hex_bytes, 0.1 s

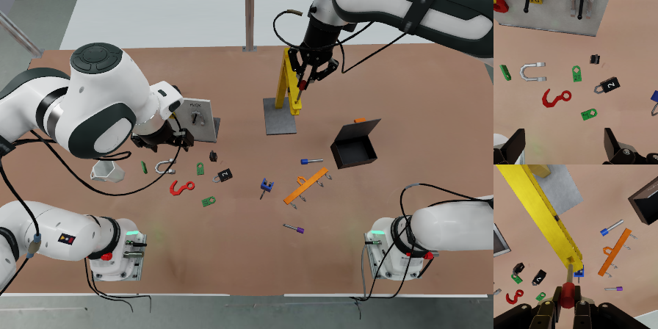R 156 521 444, -12 97 -22, 90 1 -44, 18. L -226 603 277, 0 100 4, 100 0 1, 88. Camera 935, -1 93 36, 100 1 0

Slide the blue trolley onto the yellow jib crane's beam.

800800800800800800FEB84A87B80D7F081E820259
